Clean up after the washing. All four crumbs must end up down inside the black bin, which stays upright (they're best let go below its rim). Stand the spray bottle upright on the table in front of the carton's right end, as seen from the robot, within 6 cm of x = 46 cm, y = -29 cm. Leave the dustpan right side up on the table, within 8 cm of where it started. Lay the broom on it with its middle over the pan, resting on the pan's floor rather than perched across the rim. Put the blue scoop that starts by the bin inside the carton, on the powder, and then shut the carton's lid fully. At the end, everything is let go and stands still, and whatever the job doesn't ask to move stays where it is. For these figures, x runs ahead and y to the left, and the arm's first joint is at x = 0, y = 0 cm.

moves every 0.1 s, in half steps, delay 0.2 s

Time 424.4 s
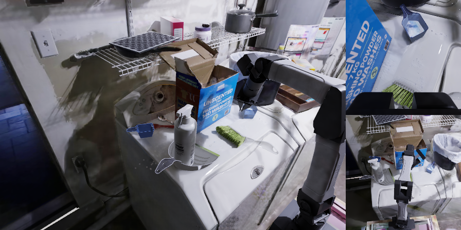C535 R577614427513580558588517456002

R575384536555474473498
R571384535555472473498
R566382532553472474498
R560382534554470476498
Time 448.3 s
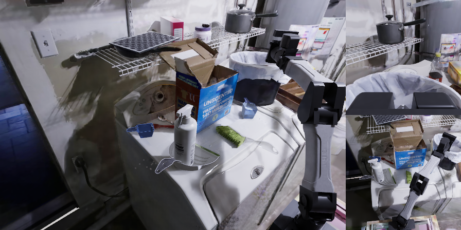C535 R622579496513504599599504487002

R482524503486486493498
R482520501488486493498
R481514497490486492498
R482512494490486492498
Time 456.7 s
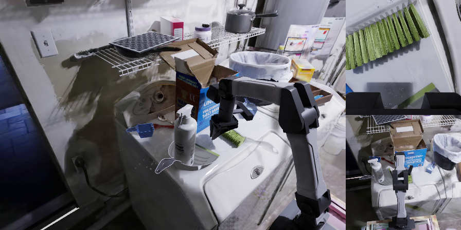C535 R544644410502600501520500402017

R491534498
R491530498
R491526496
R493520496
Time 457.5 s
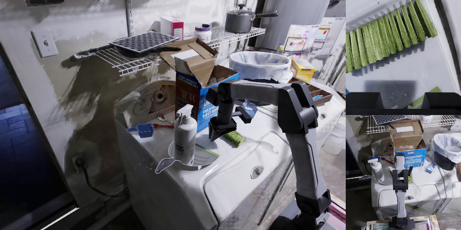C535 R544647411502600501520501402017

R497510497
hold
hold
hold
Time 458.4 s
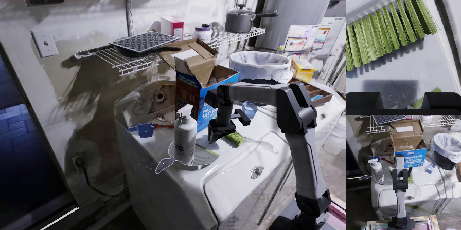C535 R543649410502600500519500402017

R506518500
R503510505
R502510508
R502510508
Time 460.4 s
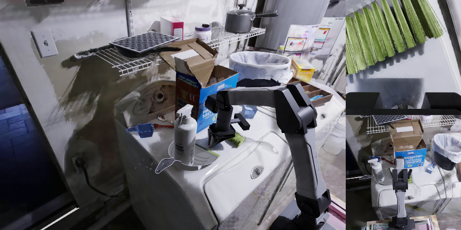C535 R544655409502600500520499402017

R501502502501500502483
R501502502501500502483
R500502506502500501493
R501502504
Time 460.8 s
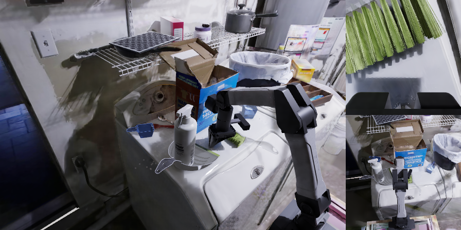C535 R543655409501600499521499402002

R502502506
R501502504
R501502504
R501502504
R501502504
R501502504
R501502504
R501502504
R501502504
R501502504
R501502504
R501502504
R499500504
R501502504
R501502504
R504454499
R509406496
R528368503512492491498
R549338504518484483498
R575350501524474473498
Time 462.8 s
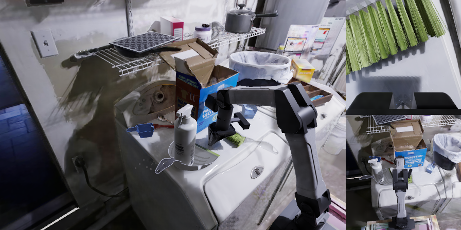C535 R542649411499600502521502402002

R594364496526468466498
R602380496529466461498
R601388501531464461498
R599390505533462460498
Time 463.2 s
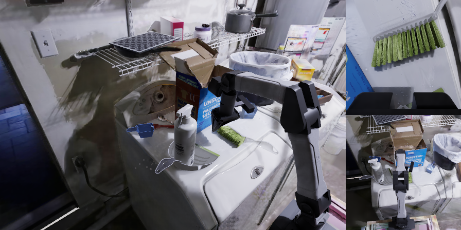C535 R549635417508598516532513406002

R596388510536460462498
R593384515538460463498
R589384518540460465498
R589390518540460465498
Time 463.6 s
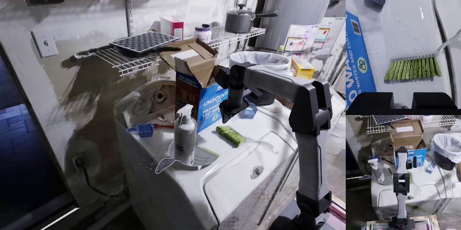C535 R560626421518593533550520416002

R589400516540462463498
R587402517538462461498
R582402520539462461498
R580398523540462463498
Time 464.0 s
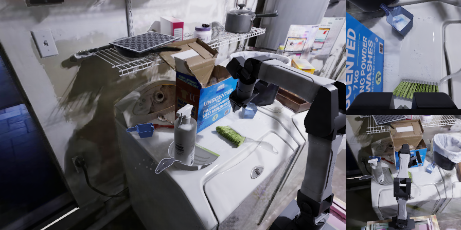C535 R572614427523580555569526433002

R580398521540462463498
R578394521540462463498
R576394522542462462498
R571394521542460462498
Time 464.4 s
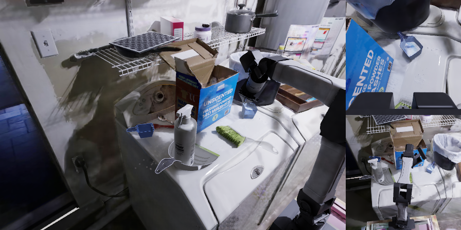C535 R583605433523566572583526450002

R565396518540460465498
R559396520541456467498
R553396519539454467498
R550396526540454465498
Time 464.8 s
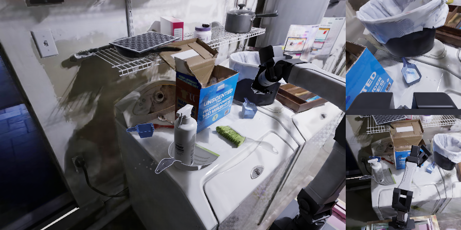C535 R594597439521550584591520465002

R550394533540456465498
R541402539539460467498
R534410543536464472498
R525420549532466473498
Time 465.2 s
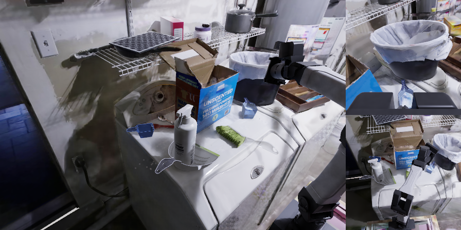C535 R606585448512529595598511484002

R507446533520474480498
R505454542514480484498
R505446550515484488498
R513434565520488489498
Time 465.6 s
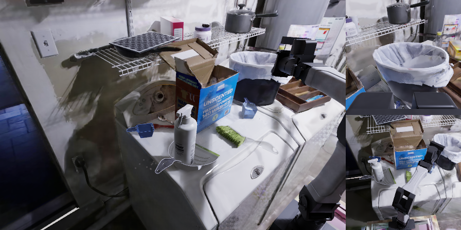C535 R610582455506520598600504493002

R514440548518492491498
R513448548514496492498
R510450555513496495498
R512446571513498495498
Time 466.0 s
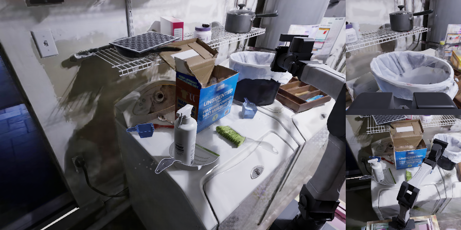C535 R614579466504513599600502496002

R511454551511500495498
R513462548509500496498
R514464552507502496498
R519456567510504497498
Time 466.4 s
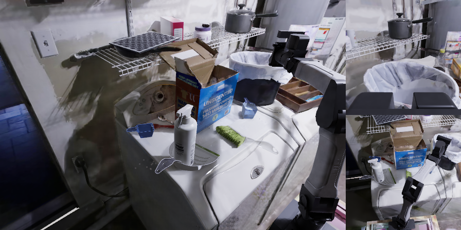C535 R616577478505507600600502495002

R518464547507504496498
R515490533499504496498
R510506524493502498498
R509508527493502498498
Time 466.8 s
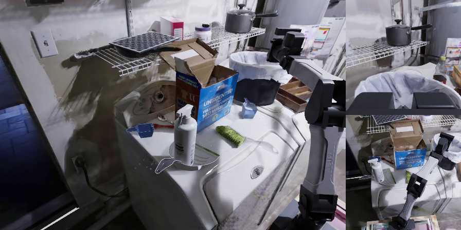C535 R618575490506502600600502494002

R508512516489502499498
R508518506485502498498
R506518498485502498498
R505514495485502498498
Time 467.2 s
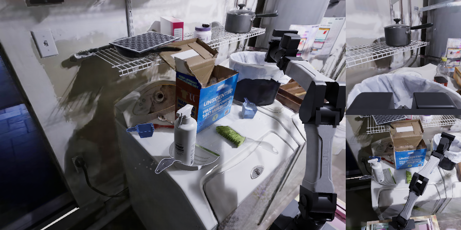C535 R619578496506501600600502494002

R504514493485502498498
R504514493485502498498
R504516493485502498498
R504516493485502498498
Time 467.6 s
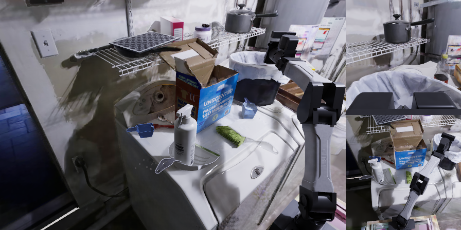C535 R619580497506503600600502494002

R504514493487502497498
R503508489487502499498
R503502487489502499498
R503498487489502499498
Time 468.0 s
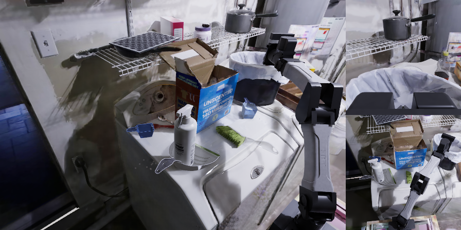C535 R619583498506505600600502494002

R503498487489502499498
R505498486489502499498
R502498485489502499498
R503500487491502498498
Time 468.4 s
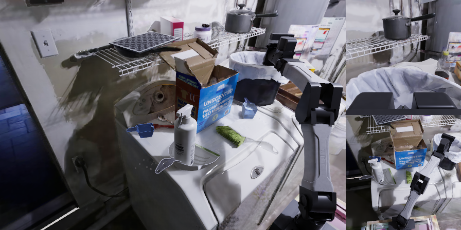C535 R619583498506505600600502494002

R503508489491502498498
R503510489491502498498
R504504491493500498498
R502498493
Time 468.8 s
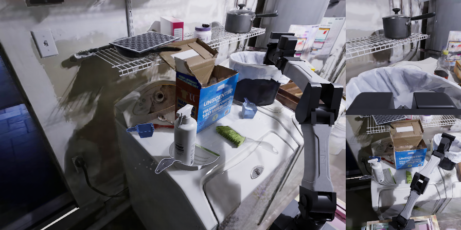C535 R619583497506508599600501493002

R501490496
R501486498
R499486498
R499486498
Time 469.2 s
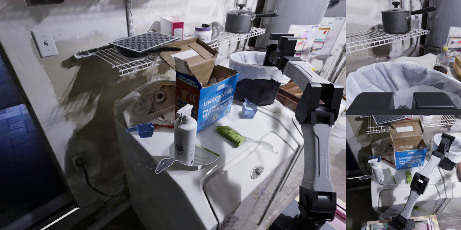C535 R619585497507511599600500493002

R499488498
R499488498504500501516
R498488499502500501516
R498488499504500501514
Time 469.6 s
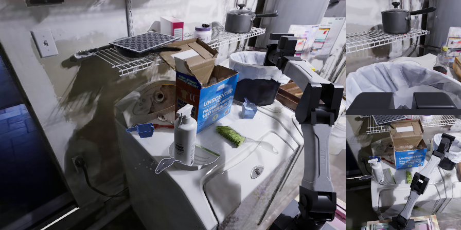C535 R620584497507511599600500493003

R498488499
R498490499
R498490499
R498492499
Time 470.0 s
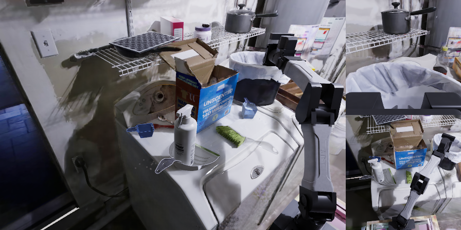C535 R620584497507511599600500493017

R498492499
R498494499
hold
hold
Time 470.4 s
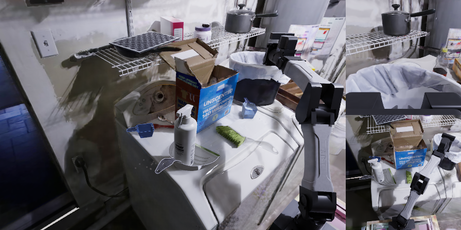C535 R620583497507509599600500493017

R498504499
R498506501
R500506500
R500504500
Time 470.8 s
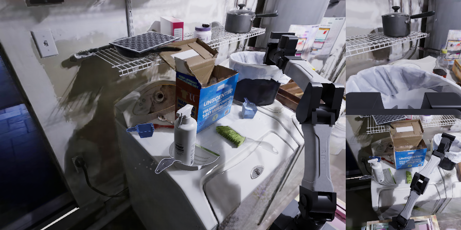C535 R620583497507509599600500493017

R500504500
hold
hold
R497468482506500500500
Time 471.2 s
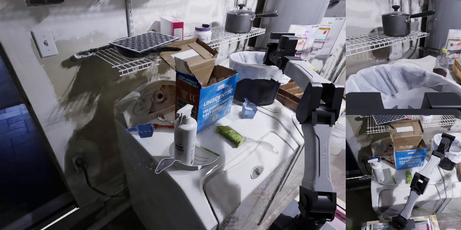C535 R620583497507509599600500493017

R496432462512500499500
R490428437512498499500
R486426421512496499500
R480442416510496499500
R478468421504494499507
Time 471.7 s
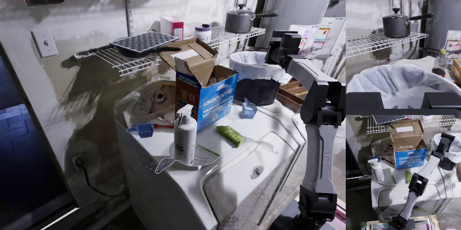C535 R619577488507508599600500493017

R475498426498492499507
R469520427492490500500
R471522454492492500500
R469520452492490500500
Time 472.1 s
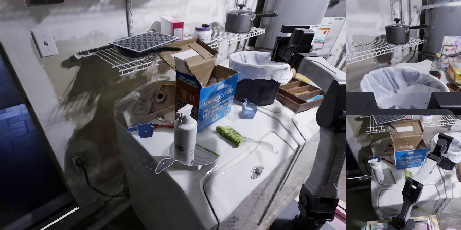C535 R617572472506507600600500494024

R465522443489488499500
R462532425485488500500
R467522444489488499500
R464534447485488498505
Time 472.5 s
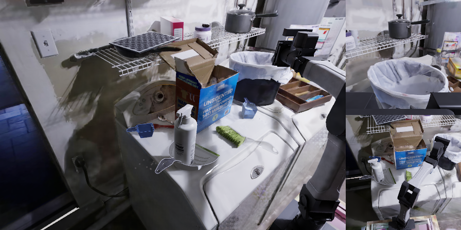C535 R615573463505510599600500495024

R462556448481486497505
R455584439472484497500
R464576456474486496500
R463580468474486494500
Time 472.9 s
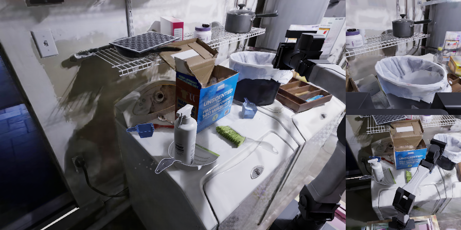C535 R611575453502512599600500498029

R463590478473486492500
R459610476469484492500
R466594482471486493500
R471594491473488491500
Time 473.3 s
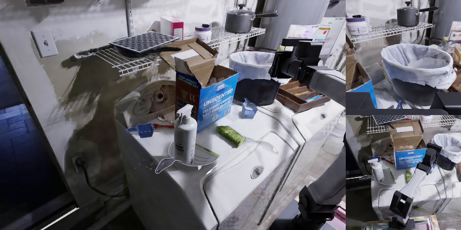C535 R607584448499521598600499501029

R473594499475488490500
R470610504472488489500
R475598507475490490500
R478604518475490490500
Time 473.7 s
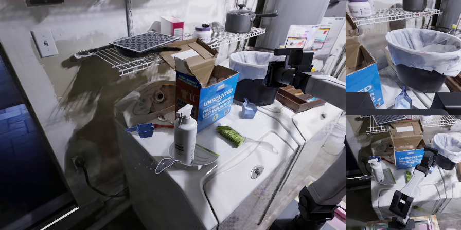C535 R603595446495530595600497506029

R480616526475490490500
R481630530472490489500
R481636538472490489500
R483628546475492490500
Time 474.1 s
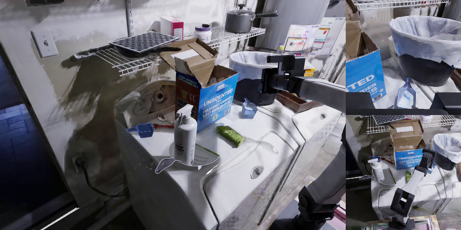C535 R601605448494537593600496508029

R485608545481492490500
R488598549483492492500
R488580551488492493500
R489568552492494492500
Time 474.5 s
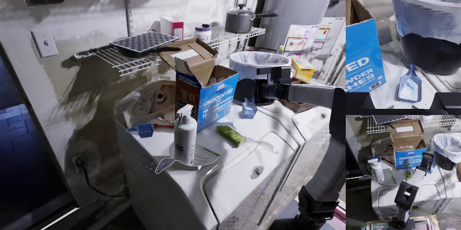C535 R600621452494548587599494510029

R488550551494494493500
R488536549498494494500
R490528548500494494500
R491526546500494494500
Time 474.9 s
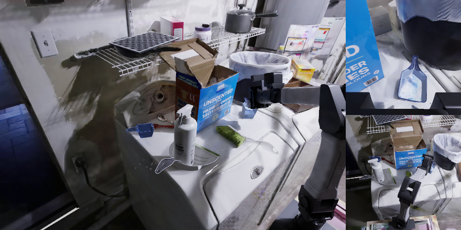C535 R599630457494553585599494512029

R492528539498494494500
R491530535498494494500
R491530535499494496500
R491532535499496496500
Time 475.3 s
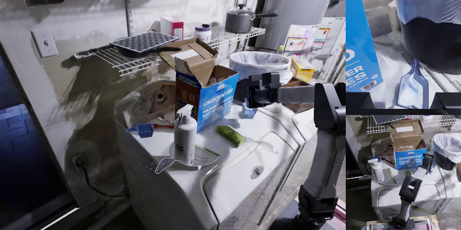C535 R599631460494552585599493512029

R491532535497496497500
R491528529497496497500
R492524525499494496500
R491522521499496496500
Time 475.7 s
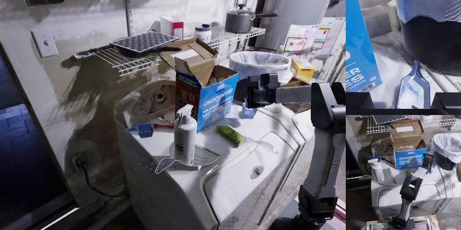C535 R599633462494552585599493512029

R490522519497496497500
R492524518497496495500
R492524518497496495500
R493524514497496495500
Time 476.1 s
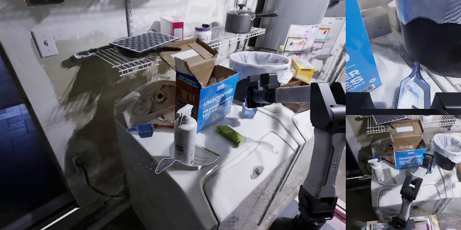C535 R598633463493552585599493512029

R498516507
R499504504
R501496504
R501494502
